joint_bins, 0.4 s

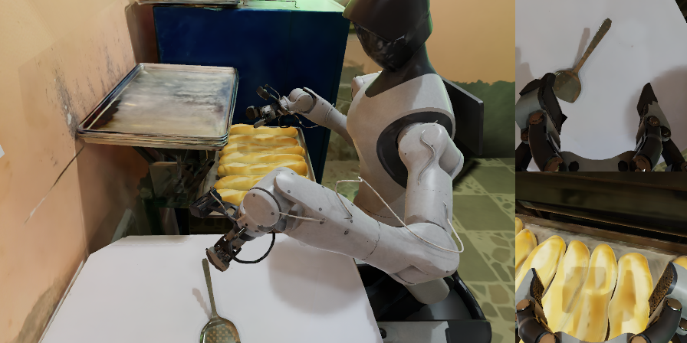R joints -93 -64 117 -126 -44 -17 50, 459 -344 171, 92 26 -28, 27 -96 -2, 121. L joints 33 -28 -67 -87 10 -24 -88, 500 397 199, 41 -27 -87, -58 -82 -2, 85. Camera 435 916 786, -1 -82 -57, -100 1 0

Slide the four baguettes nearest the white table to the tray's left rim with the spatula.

128 128 128 128 128 128 128 255 97 101 173 206 139 52 130 180
